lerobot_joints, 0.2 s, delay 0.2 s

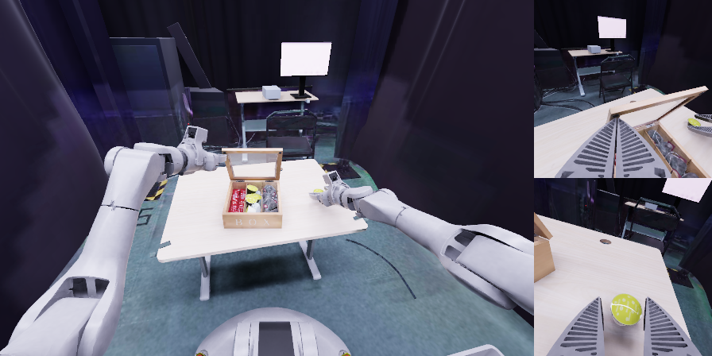R joints -28 -30 -51 -56 38 -18 0, 677 -213 41, 84 18 -52, 33 -92 22, 70. L joints 48 17 1 -108 -10 62 -21, 606 186 254, 85 -32 -41, -35 -94 1, 0. Base. Camera -118 26 632, 84 0 -54, 0 -100 1
{"right_j1.pos": -28.1, "right_j2.pos": -29.9, "right_j3.pos": -50.5, "right_j4.pos": -56.2, "right_j5.pos": 37.8, "right_j6.pos": -17.7, "right_j7.pos": -0.2, "right_grip.pos": 59, "left_j1.pos": 48.4, "left_j2.pos": 16.5, "left_j3.pos": 0.7, "left_j4.pos": -108.4, "left_j5.pos": -10.2, "left_j6.pos": 62.4, "left_j7.pos": -21.0, "left_grip.pos": 0, "forward.pos": 0.0, "left.pos": 0.0, "turn_left.pos": 0.0}

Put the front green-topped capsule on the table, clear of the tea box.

{"right_j1.pos": -29.7, "right_j2.pos": -32.8, "right_j3.pos": -49.4, "right_j4.pos": -62.9, "right_j5.pos": 39.1, "right_j6.pos": -20.8, "right_j7.pos": -2.1, "right_grip.pos": 68, "left_j1.pos": 48.4, "left_j2.pos": 16.5, "left_j3.pos": 0.7, "left_j4.pos": -108.4, "left_j5.pos": -10.2, "left_j6.pos": 62.4, "left_j7.pos": -21.0, "left_grip.pos": 0, "forward.pos": 0.0, "left.pos": -0.1, "turn_left.pos": 0.0}
